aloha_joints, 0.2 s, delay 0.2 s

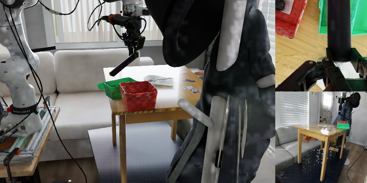R joints -16 -3 6 -102 2 100 -43, 543 -89 183, 2 2 -100, -56 83 1, 34. Camera 484 -1229 472, 6 92 -38, 100 -7 0
[-0.272, -0.053, 0.096, -1.778, 0.035, 1.748, -0.758, 0.38]

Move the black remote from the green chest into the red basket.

[-0.311, -0.010, 0.051, -1.724, 0.097, 1.872, -0.619, 0.00]
